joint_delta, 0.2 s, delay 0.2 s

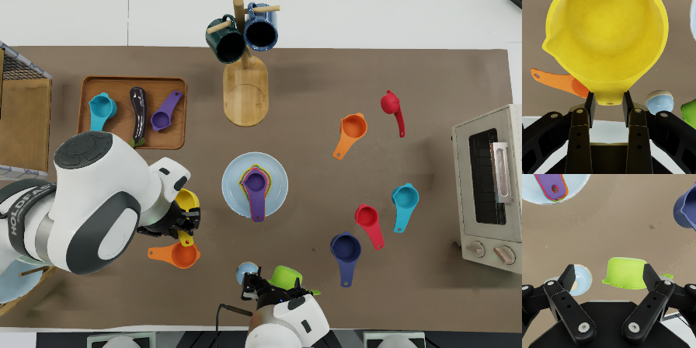R joints 33 -12 23 -142 -16 133 84, 295 -46 110, 27 -9 -96, -28 -96 2, 88. L joints -22 1 -5 -122 -15 105 -28, 395 179 115, -40 -11 -91, 19 -98 3, 34. Camera 461 -5 753, 11 0 -99, 0 -100 0

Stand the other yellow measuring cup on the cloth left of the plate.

R510439522440502504556499 L492605495598537483519466
